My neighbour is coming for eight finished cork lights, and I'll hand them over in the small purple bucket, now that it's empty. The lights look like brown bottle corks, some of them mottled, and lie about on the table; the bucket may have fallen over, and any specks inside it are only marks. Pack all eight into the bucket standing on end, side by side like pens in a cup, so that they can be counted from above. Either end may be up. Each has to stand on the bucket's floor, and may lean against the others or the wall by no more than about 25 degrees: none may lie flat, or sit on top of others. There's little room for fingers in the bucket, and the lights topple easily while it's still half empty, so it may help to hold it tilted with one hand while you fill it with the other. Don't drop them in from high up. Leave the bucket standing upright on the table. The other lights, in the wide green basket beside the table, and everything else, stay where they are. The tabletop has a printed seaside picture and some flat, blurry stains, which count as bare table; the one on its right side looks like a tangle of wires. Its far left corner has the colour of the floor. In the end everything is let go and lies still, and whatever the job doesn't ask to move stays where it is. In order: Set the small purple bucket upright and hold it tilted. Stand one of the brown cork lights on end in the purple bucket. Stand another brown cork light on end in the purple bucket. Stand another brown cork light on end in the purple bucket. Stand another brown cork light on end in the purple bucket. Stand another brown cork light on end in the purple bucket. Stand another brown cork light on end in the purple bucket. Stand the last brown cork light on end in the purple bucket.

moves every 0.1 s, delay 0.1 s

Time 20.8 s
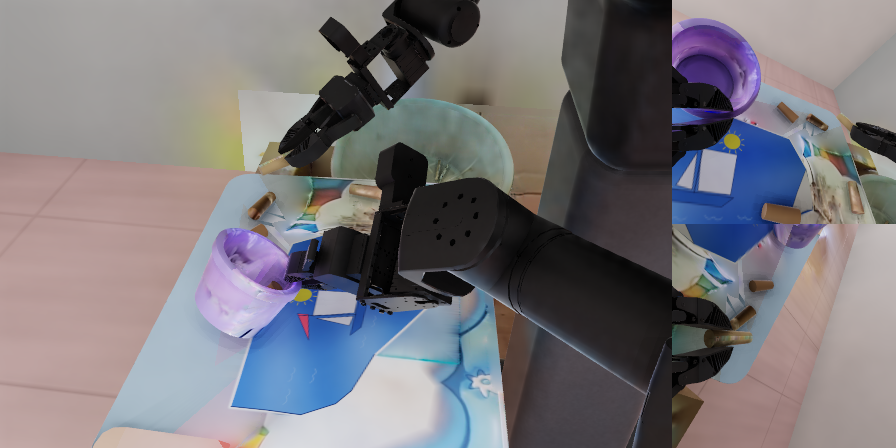C536 R479633475429561465455499589020e572533520 L486636407443560557579558518007e566567307

R507456439507502484490
R504460437508503485490
R501464435508503485490
R499472432507502484490
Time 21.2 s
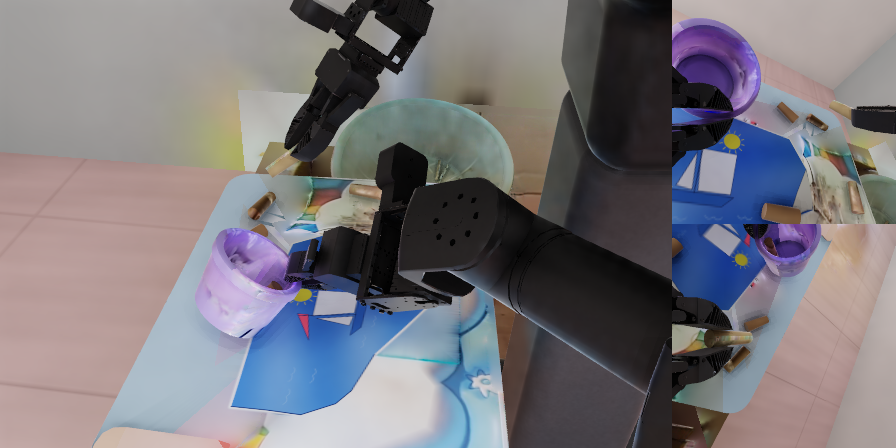C536 R484620453447582480462498592020e564528520 L486636407443560557579558518007e566567307

R496478435508503484490
R495487437509504484490
R494495438509504484490
R495502448507504486490
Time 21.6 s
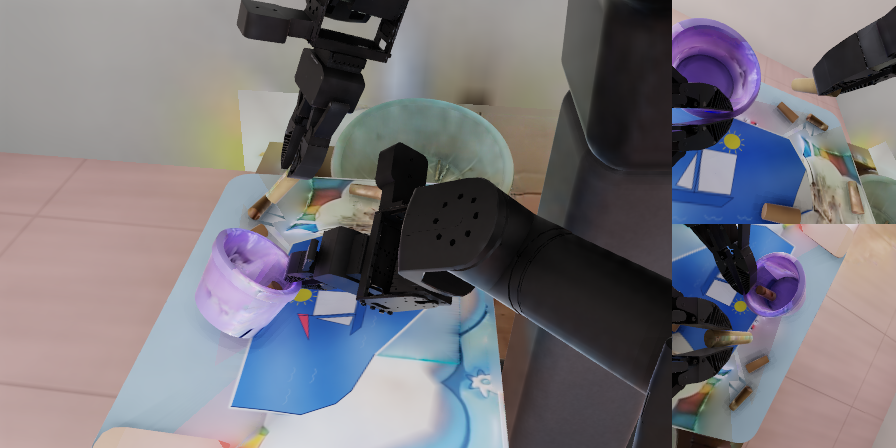C536 R485613427469595494466495594020e540543502 L486636407443560557579558518007e566567307

R496505457506504488490
R497505471505503492490
R498504479503502495490e474486479
R499503492502501497490e482485494
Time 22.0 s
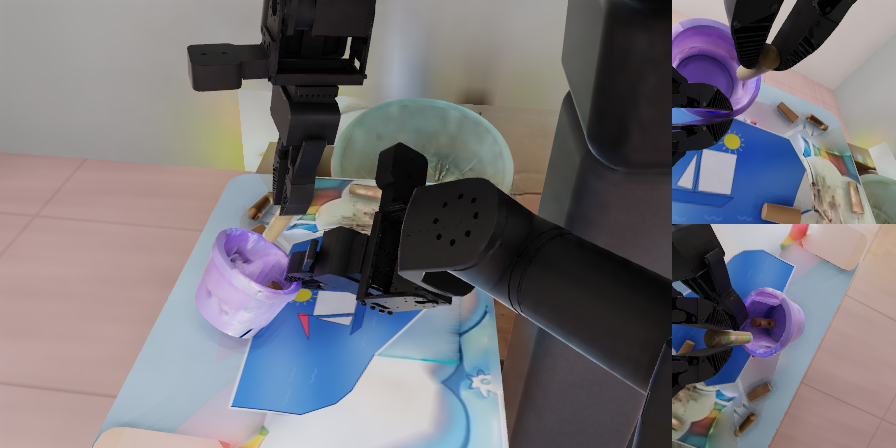C536 R484614410484599503469493595020e526547483 L486636407443560557579558518007e566567307

R497500500
hold
hold
hold
